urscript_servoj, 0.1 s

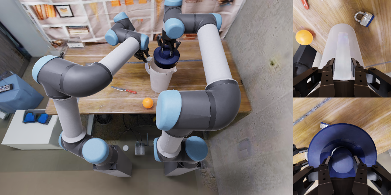R joints -183 -86 86 -89 -90 28, 526 -135 353, 0 0 -100, -50 -86 0, 43. L joints -205 -68 83 -102 -124 -85, 571 -14 252, -27 -49 -83, 87 -49 0, 31. Camera -156 -15 1011, 49 1 -87, -2 -100 -2
servoj([-3.1854, -1.5041, 1.4929, -1.5616, -1.5693, 0.4906]) # right
rq_move(127) # right
servoj([-3.5729, -1.1808, 1.4466, -1.7841, -2.1589, -1.4754]) # left
rq_move(162) # left

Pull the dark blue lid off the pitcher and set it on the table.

servoj([-3.2931, -1.4515, 1.3755, -1.4981, -1.5683, 0.3830]) # right
rq_move(248) # right
rq_move(255) # left
